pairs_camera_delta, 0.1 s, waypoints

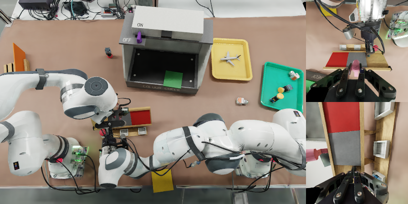R -250 131 973, -19 -63 75, 4 76 65, 0. L -182 69 865, 1 35 94, -100 9 -2, 26. Camera 1042, -1 -35 -94

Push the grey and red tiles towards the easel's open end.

R: position x=-4 y=-1 z=+1 rotation rx=+0.8 ry=-0.7 rz=+0.1 | L: position x=-1 y=+5 z=+11 rotation rx=-0.4 ry=+0.4 rz=+0.0 grip=-26
